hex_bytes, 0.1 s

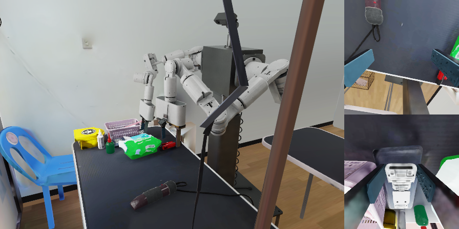R -172 594 1336, -16 98 -8, 42 -1 -91, 45. L -8 466 953, 0 100 0, -64 0 77, 93. Camera 653, 0 34 94, 100 0 0

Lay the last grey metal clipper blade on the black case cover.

8097F984780080080095F800800800800800800000
